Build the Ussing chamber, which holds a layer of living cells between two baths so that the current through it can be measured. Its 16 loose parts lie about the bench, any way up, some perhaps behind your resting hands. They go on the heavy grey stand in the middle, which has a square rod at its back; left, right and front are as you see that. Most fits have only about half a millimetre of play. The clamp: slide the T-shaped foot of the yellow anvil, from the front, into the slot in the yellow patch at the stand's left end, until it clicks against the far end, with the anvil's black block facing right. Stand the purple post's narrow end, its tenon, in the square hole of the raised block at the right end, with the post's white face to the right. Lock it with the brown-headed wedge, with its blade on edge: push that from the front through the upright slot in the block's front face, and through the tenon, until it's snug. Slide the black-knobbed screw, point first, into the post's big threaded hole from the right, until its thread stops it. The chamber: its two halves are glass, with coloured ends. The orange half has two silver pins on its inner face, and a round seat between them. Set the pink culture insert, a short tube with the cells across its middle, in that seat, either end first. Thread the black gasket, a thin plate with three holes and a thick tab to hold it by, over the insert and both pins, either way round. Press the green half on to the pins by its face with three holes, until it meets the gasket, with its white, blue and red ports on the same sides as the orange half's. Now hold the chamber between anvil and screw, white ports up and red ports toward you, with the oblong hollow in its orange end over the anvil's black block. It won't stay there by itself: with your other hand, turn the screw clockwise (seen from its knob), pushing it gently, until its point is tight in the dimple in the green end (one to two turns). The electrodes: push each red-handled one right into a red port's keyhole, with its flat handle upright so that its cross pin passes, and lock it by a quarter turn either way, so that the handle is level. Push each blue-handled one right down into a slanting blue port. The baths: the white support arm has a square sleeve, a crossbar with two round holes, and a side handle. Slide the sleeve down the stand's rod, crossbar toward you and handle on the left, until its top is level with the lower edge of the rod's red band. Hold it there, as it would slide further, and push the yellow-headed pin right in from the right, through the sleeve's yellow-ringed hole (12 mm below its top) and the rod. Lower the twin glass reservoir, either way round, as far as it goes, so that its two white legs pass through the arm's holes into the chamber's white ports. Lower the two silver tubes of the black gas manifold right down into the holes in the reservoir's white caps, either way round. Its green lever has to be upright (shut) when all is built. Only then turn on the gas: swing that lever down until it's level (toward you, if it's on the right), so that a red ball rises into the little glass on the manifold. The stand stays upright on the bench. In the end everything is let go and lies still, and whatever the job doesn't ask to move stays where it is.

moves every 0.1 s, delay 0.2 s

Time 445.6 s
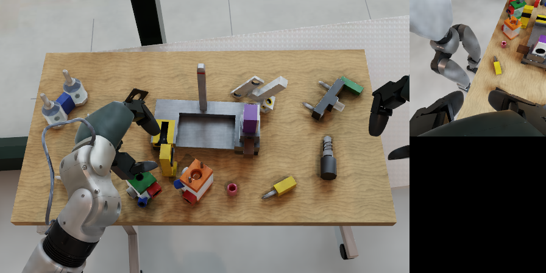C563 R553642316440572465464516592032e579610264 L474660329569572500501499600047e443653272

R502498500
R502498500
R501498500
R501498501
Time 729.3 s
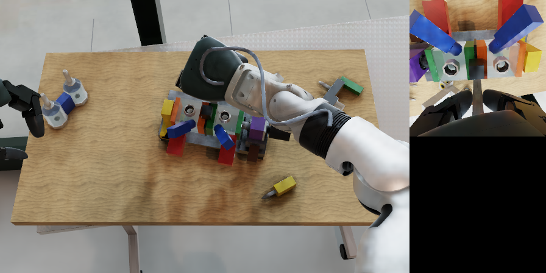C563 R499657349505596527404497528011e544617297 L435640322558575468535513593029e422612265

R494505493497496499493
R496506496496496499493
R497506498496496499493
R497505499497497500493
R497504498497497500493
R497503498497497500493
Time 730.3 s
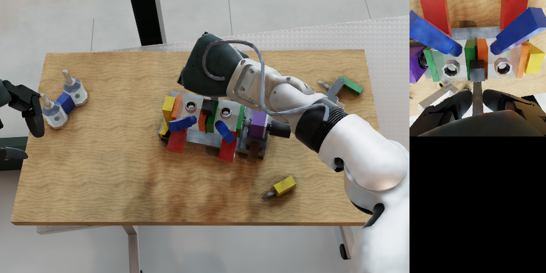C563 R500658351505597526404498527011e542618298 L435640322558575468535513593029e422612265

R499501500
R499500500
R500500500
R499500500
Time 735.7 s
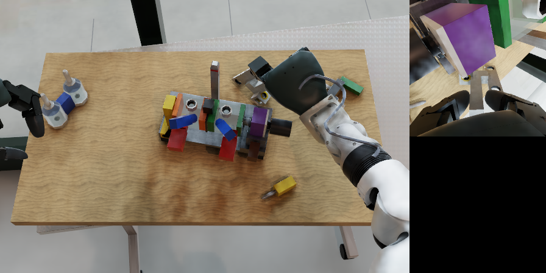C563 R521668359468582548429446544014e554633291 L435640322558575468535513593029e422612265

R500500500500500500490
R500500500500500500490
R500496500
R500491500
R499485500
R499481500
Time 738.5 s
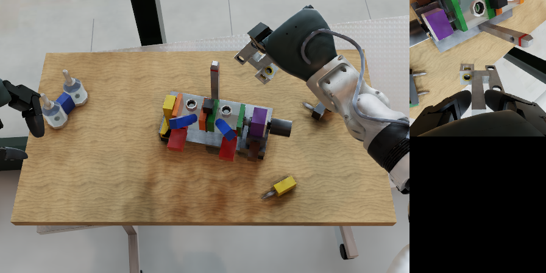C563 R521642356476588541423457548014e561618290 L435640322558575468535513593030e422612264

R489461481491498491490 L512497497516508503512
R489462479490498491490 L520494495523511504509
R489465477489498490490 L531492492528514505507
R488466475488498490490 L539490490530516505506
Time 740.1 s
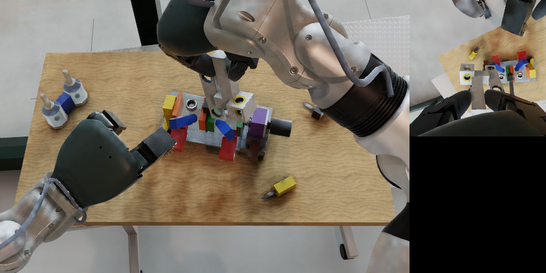C563 R502611319530595488415532541014e544591290 L486626308546572552579440512040e422611261

R499528498497501495490 L536492495532512506500
R501520501500501496490 L533495496531511506500e515536529
R501515503501501497490 L524500502526509505500e514529521
R502512504501502497490 L518502505523508505500
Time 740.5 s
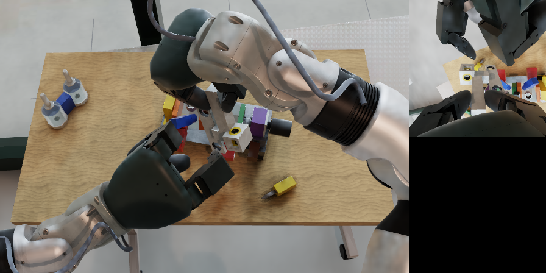C563 R501619317535592482416539537014e543594292 L499623305552554566581445481040e425621271

R502507504501502498490 L511503506515504504500
R502504504 L509504505507502502500
R502502505 L505504502
R502502505 L503502500
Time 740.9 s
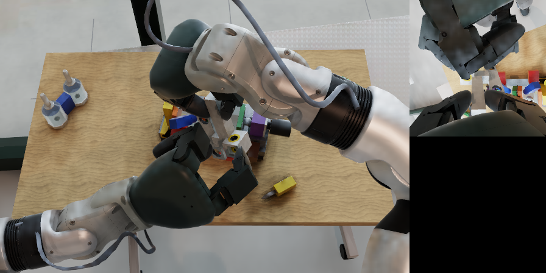C563 R501622317536591481416540537014e543595293 L504624308554543572582453467040e428628276

R502502505 L502501497
R502501503 L502500497
R501501502 L502500497
L502500497
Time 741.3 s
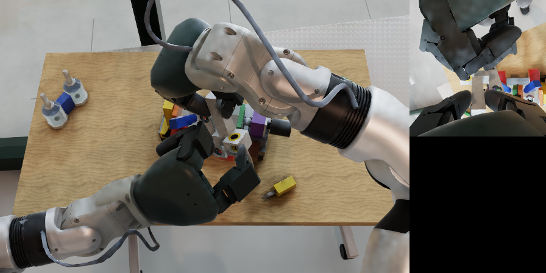C563 R501622318536591481417541539014e543595293 L504625308554543573582454467040e429628277

L502500497
L502499497
L501499498
hold
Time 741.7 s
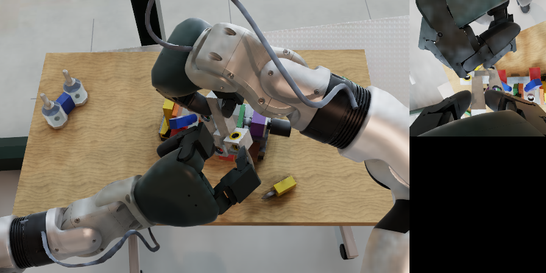C563 R502622318536591482417541539014e543596293 L504625308554543572582454466040e429628277

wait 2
L502500502500501500500
L503500504
L503503506
L503505508
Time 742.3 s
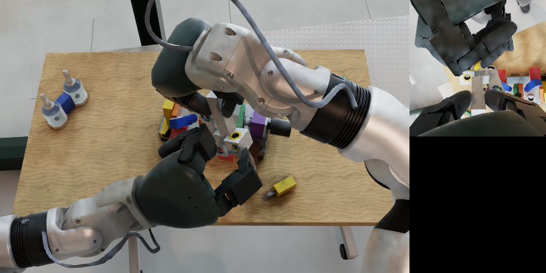C563 R502622318536591482417541539014e543596293 L505624307556542572581454464040e429629278

L502504506
L501503505
L500503504
L500502503499500500488
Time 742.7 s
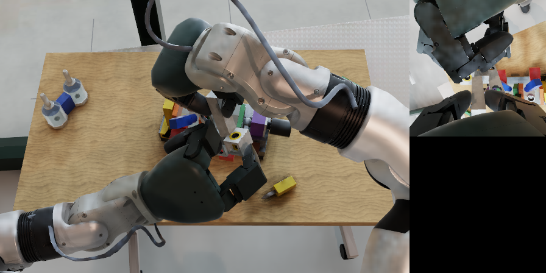C563 R502622318536591482417541539014e543596293 L506625309555543571581454464040e430629279

L500501502499500500488
L500501502499500500492
L499501502500500501495
L499500502
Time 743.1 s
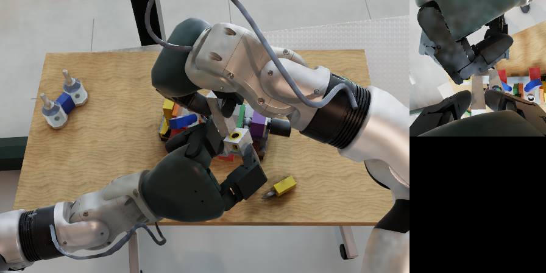C563 R502622318536591482417541539014e543596293 L506626309556543571581454464034e430629279

hold
hold
hold
L500500501500499500469
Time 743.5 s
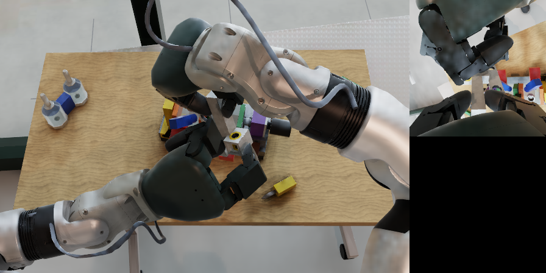C563 R502622318536591482417541539014e543596293 L506626309556543571581454464033e430629279

L500500500500500500469
L500500500500500500481
L500499500500500499483
L500499500500500499483
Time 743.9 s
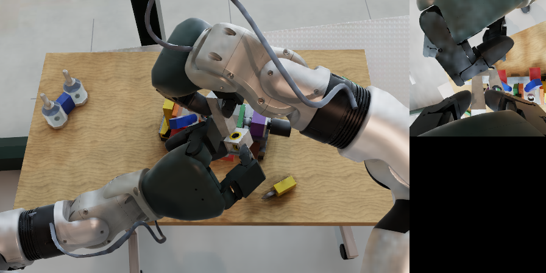C563 R502622318536591482417541539014e543596293 L506626309555543571582454464021e430629279

L500499500500500499483
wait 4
R500500500500500500535
R500500500500500500535
R497496498500500500527
R495491495500500500517 L500503500
R492488494500500500512 L500502499
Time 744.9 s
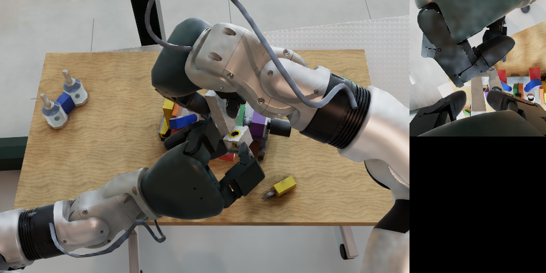C563 R502622318537591482418541539031e542595293 L506625310556542571581453464021e430629279

R491488492500500501509 L500502499
R494492494499500501507 L500502500
R497497496498500501506
R498499497498499501505
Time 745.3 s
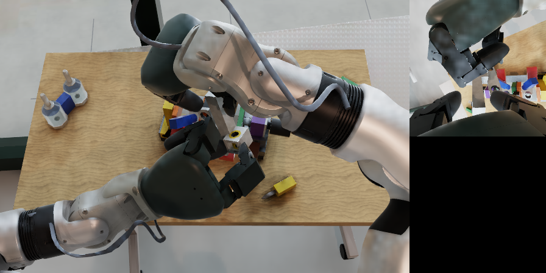C563 R499618317537591484418541540038e541594292 L506625310556542571581454464021e430629279

R498499497
R499499497
R499499497
R499500498
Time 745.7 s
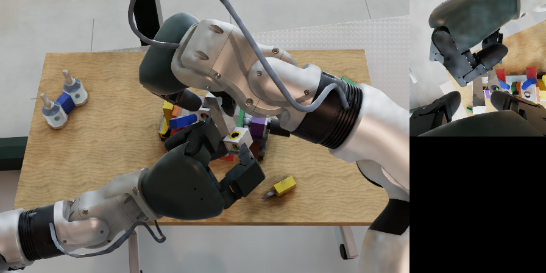C563 R499618316537591483418541540039e540593292 L506626310556543571581454464021e430629279

hold
hold
hold
R498495499499501501500
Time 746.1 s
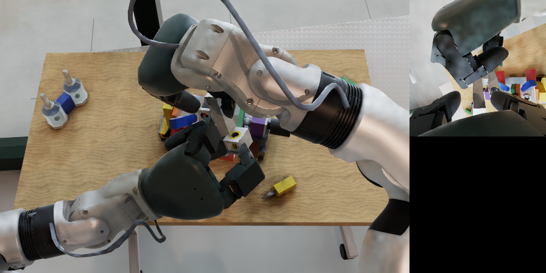C563 R499618316537591482417541539039e540593292 L506626310556543571581454464021e430629279

R497491499498501502500
R497481500494503507500
R498475501491504511500
R505475504488507516500
R512480506486509519500
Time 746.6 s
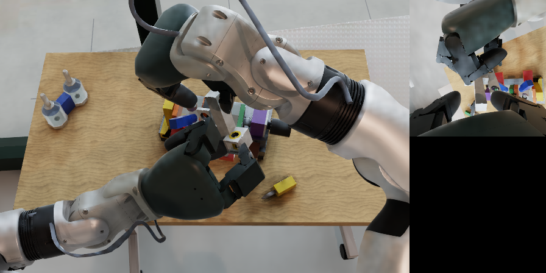C563 R498613316530593477416537540039e540592292 L506626310556543571581454464021e430629279

R524489508485512522500
R533497509484514523500
R544508509485518523500
R549516507487519522500
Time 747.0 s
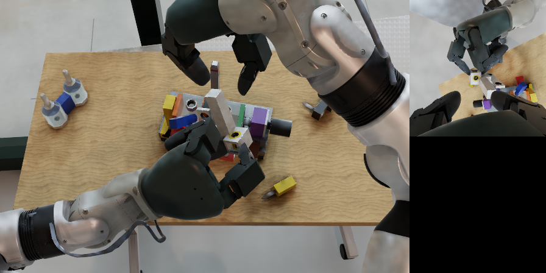C563 R505608318501591458415522548039e547595290 L506626310556543571581454464021e430629279

R554523504489521518500 L500500500498498500490
R554526502491521516500 L500500501495496500490
R553529499493520512500 L500499505489491498490
R551532497494520510500 L500497508485489496490
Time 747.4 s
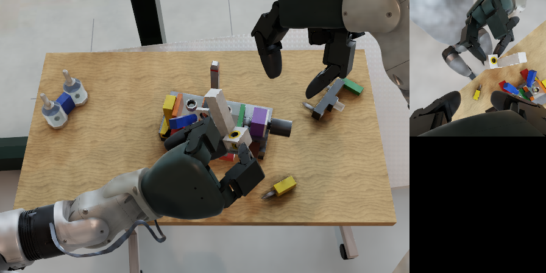C563 R525615321466580450429512569039e564603284 L506626310553545572582454468021e431630279

R547533494496519506500 L499495513484487495490
R544534492497518504500e521515468 L498494516483486496490
R536533491498515502500e515511472 L498495518483485496490
R529530492500513501500 L498495520483485496490
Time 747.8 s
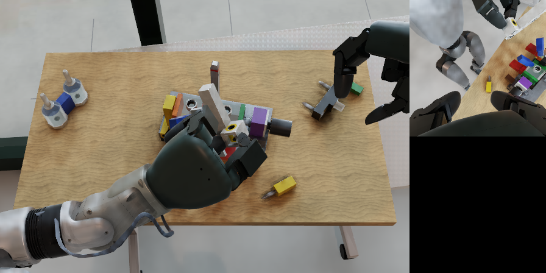C563 R546631319445572458452514587039e576609272 L506626315544559568584446494021e434631282

R518523493501510500500 L497496522483484496490
R511523493500508500500 L496495523483484496490e515503512
R505518495499505500500 L495495524483484496490
R502514496499503500500 L495494525483484496490
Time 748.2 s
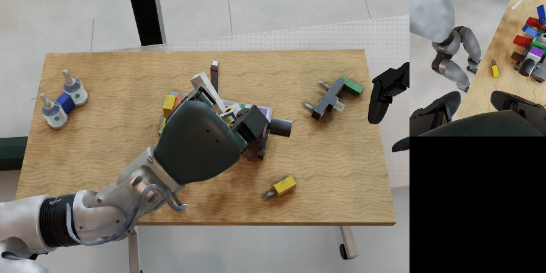C563 R553639317440572465464514592039e579611265 L505626323534573560580444522021e439631286

R501507498 L495494525483484496490
R501504497 L496495524483484496490
R500503498 L495495525483484496490
R500503498 L495495525483484496490
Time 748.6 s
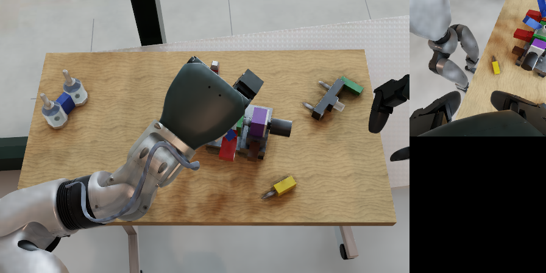C563 R553641316439572467465514593039e579611263 L504626331528582549573449545021e444631290

R500503498 L495496525483484495490
R500503498 L496496524483484495490
R500502499 L496497524483484496490
L496497524483484496490
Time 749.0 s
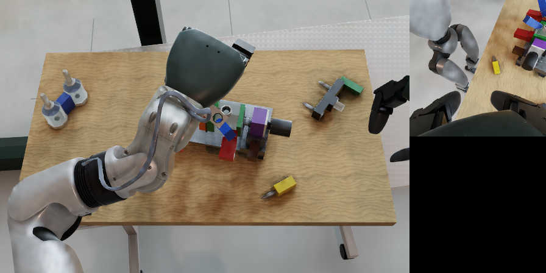C563 R553642316439572466465515593039e579611263 L502627339524591535561458568021e450627294

L496498523483484496490
L496498523483484496490
L496499522482484497490
L496500521482485497490
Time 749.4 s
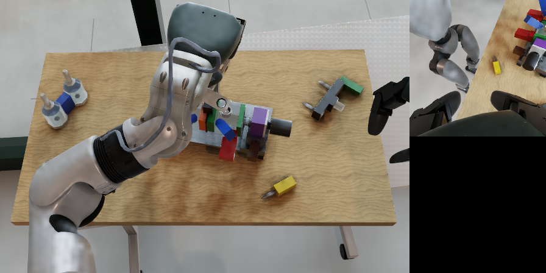C563 R553642316439572466465515593039e579611263 L501628348522596516543476587021e459622297

L496503518483485497490
L496504516483485497490
L497506511487488498490
L497508507490491499490
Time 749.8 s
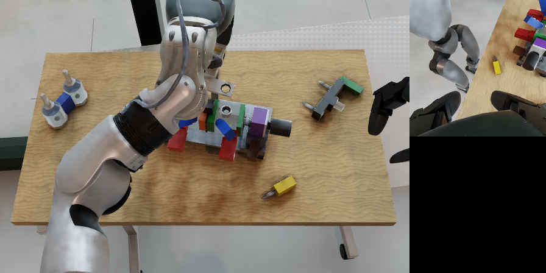C563 R553642316439572466466515593039e579611263 L500631354525597498525495597021e467618298

L497506503496495500490
L500502501
L501497501
L502496501
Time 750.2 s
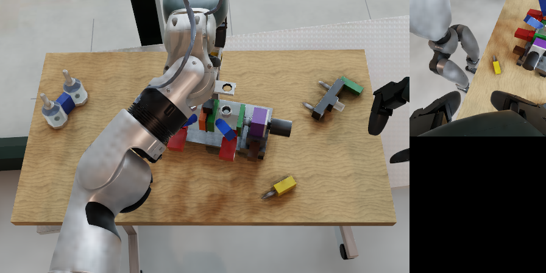C563 R553642316439572466466515593039e579611263 L499635355527596492519503598021e471617298

L502495501502501502490
L502495500
L502495500
L502494500
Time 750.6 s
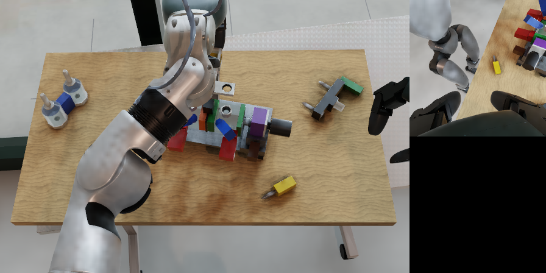C563 R553642316439572466466515593039e579611263 L499636355527596492519503598021e471617298

L501494501502501501490
L501496501
L501498500
hold
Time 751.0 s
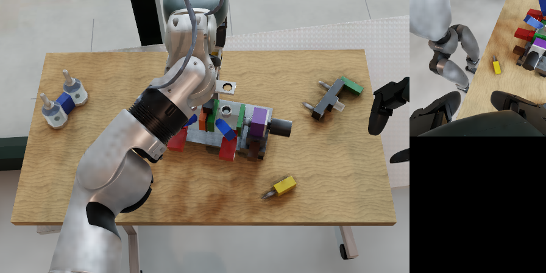C563 R553642316439572466466515593039e579611263 L499634355526596493519502598021e471617298

hold
hold
L500501499503501499490
L500502498505502498490
L501503498504502498490
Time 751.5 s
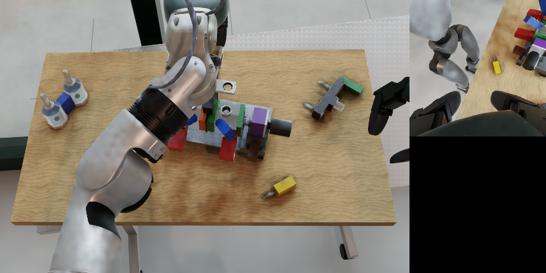C563 R553642316439572466466515593039e579611263 L499634355526596494520500598021e470617298

L501503499
L499504500
L498505499
L498507500
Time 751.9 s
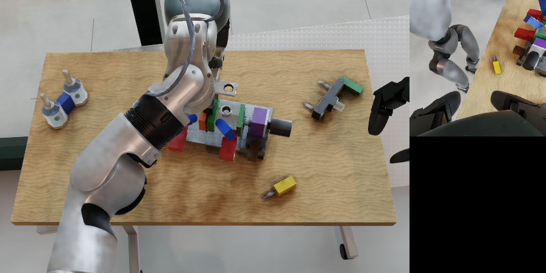C563 R553642316439572466466515593039e579611263 L500634355527596498522496598021e468619298

L497508501
L498507501
L499506501
L500504501
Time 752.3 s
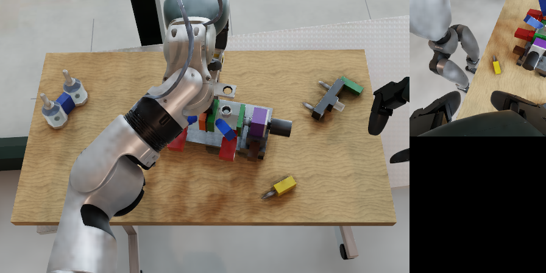C563 R553642316439572466466515593039e579611263 L499636355527596498521496598021e468620298

L499504501
L499504500
L499504500
L499504500
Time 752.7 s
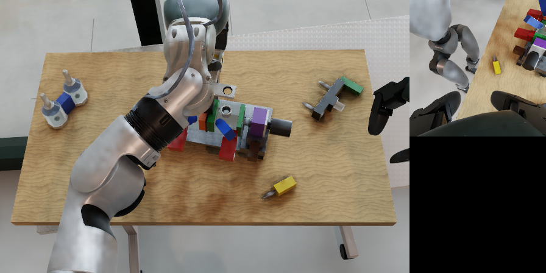C563 R553642316439572466466515593039e579611263 L499636355527596498521496598021e468620298

L499504500
L500503500
L500502500
L499502500
L499502500
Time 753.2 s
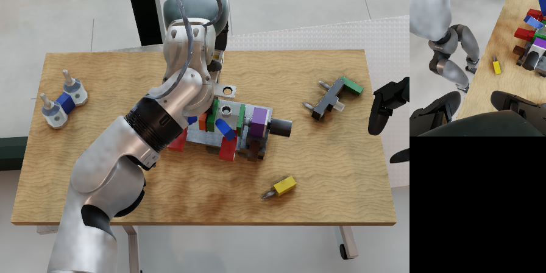C563 R553642316439572466466515593039e579611263 L499636355528596498521496598021e468620298

hold
hold
hold
hold
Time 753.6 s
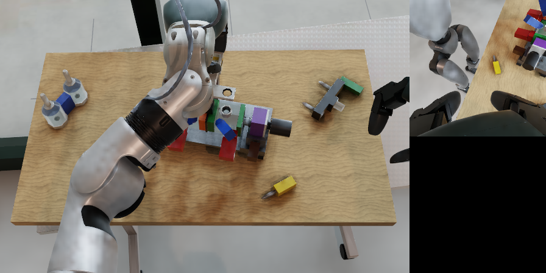C563 R553642316439572466466515593039e579611263 L499637355528596497521497598021e468621298

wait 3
L500501500502499500490
L499505500504499500490
L500507499504499500490
L501507499
L500508498
L499509498
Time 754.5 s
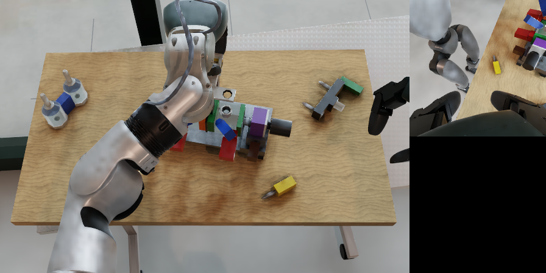C563 R553642316439572466466515593039e579611263 L499638355528596501520493598020e467622298

L499511498
L499513499
L499515500
L500517501
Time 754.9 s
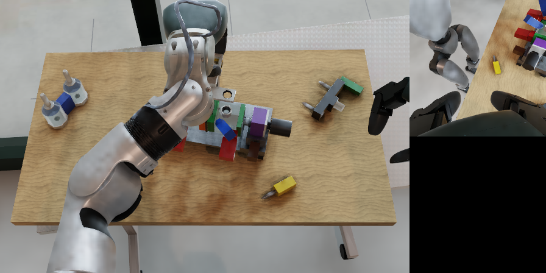C563 R553642316439572466466515593039e579611263 L499638355528596503520491598020e467623298

L500518499
L501516498
L500511498
L499509498
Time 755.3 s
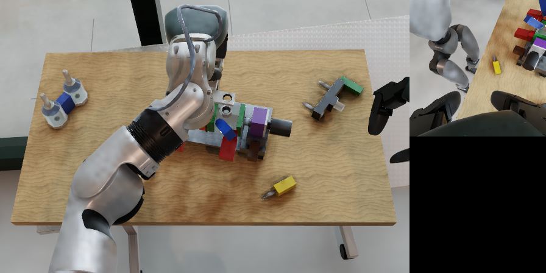C563 R553642316439572466466515593039e579611263 L499642355528596502520492598021e467625298

L499509498
L499508498
L499508498
L499508498
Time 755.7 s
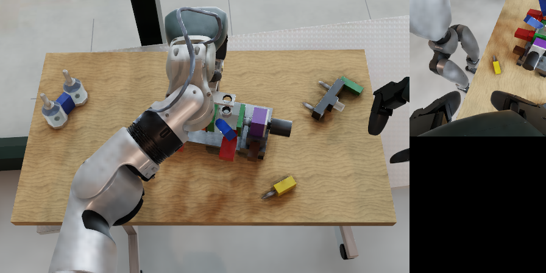C563 R553642316439572466466515593039e579611263 L499642355528596502520492598021e467625298

L499508498
L500508498
L500507498
L499507498
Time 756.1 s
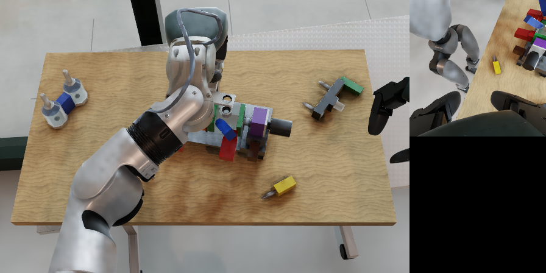C563 R553642316439572466466515593039e579611263 L499642355528596503520491598021e467625298

L499506498
L500506498
L500506498
L499506498
L499506498
L500506498
L500506498
L499506499
L499506498
L499504498
L499502498498501500490
L499503498
L500503498
L500503498
L500503498
L499503497
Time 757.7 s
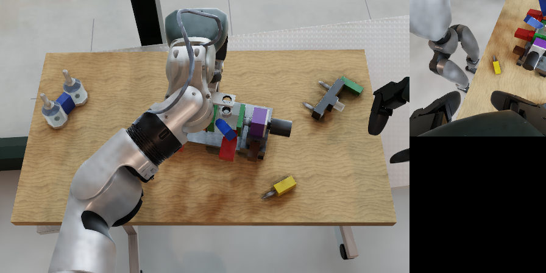C563 R553642316439572466466515593039e579611263 L499642355528596503521491597021e467626298

L499503497
L499503497
L498503498
L498503499
L498503499
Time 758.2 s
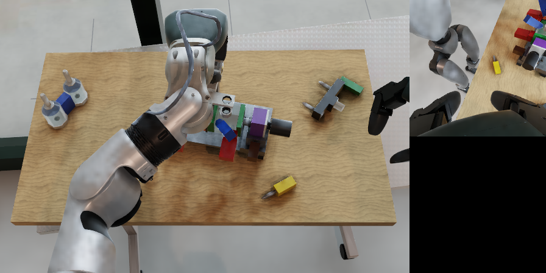C563 R553642316439572466466515593039e579611263 L499642355528596504521490597021e466626298

L498503500
L499503500
L499504500
L500504499
L500506498
L501508498
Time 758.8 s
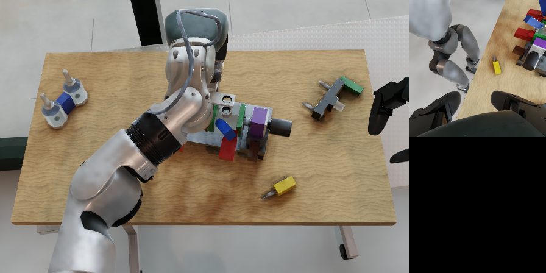C563 R553642316439572466466515593039e579611263 L499642355528596504522490597021e466626298

L500508498
L499509498
L499508497
L499508498
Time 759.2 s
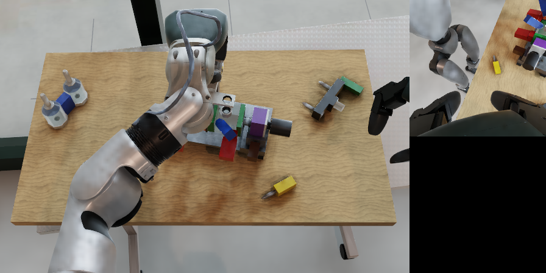C563 R553642316439572466466515593039e579611263 L499642355528596504521490597021e466626298

L499508498497500500490
L499507498
L499507498497500500490
L499507498497500500490
L499507498
L499507498
L499507498
L499507498497500500490
L499506498
L499506498497500500490
L499506498
L499504499
L499502500497501500490
L499503500497501500490
L500502499
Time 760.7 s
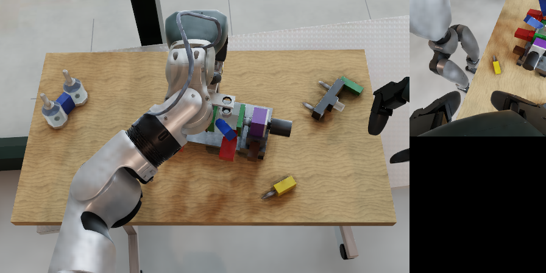C563 R553642316439572466466515593039e579611263 L499643355528596503522490597021e466626298

hold
L500500498
hold
L499500498
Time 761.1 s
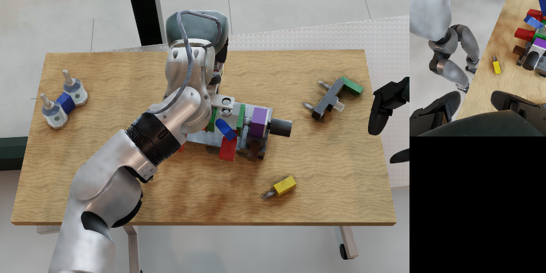C563 R553642316439572466466515593039e579611263 L499644355527596502523492597021e466626298

L499500498
L499500499
hold
L498500500
